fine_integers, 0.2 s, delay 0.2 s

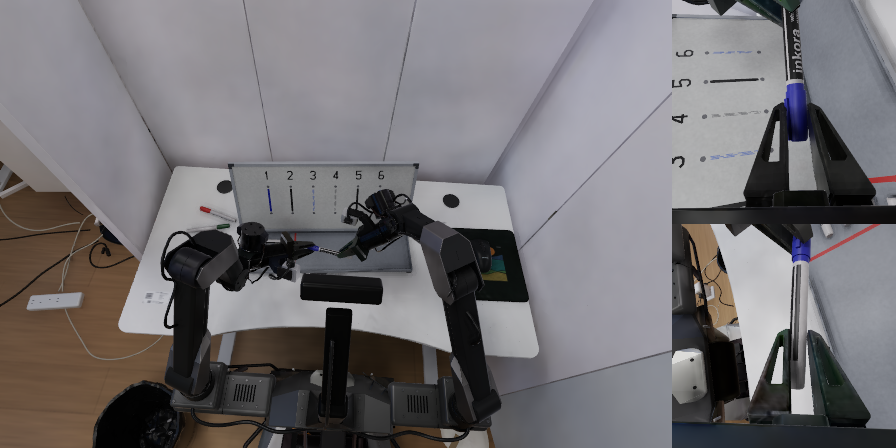R 343 2 146, -16 73 -67, 88 -20 -43, 14. L 354 92 137, 42 -85 -32, -48 9 -87, 15. Camera -109 5 1059, 51 2 -86, 8 -100 3
34257,173,14583,-19415,-12856,-3764,1397,35364,9223,13741,-10552,22922,-18070,1539

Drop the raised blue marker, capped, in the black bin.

34440,318,14842,-19279,-12946,-4027,2462,35245,9141,13911,-10400,22962,-18151,0
